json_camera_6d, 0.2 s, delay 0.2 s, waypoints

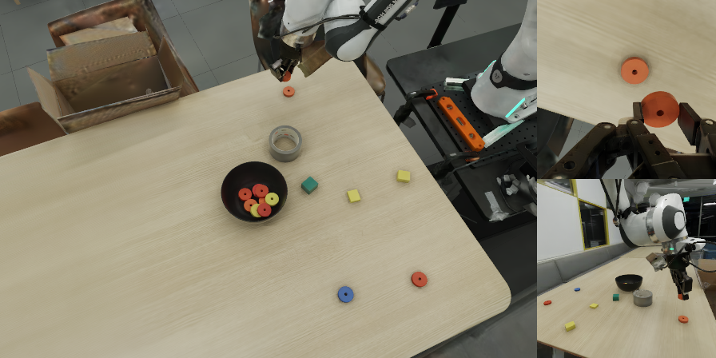R 48 -306 1119, -12 32 94, -71 63 -31, 35. Camera 958, -1 -46 -89
{"arm": {"position": [0.048, -0.306, 1.119], "rotation": [0.695, 0.703, -0.150, -0.709, 0.635, -0.308], "gripper": 0.035}}

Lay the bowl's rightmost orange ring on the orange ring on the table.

{"arm": {"position": [0.062, -0.310, 1.133], "rotation": [0.721, 0.683, -0.121, -0.678, 0.658, -0.328], "gripper": 0.000}}
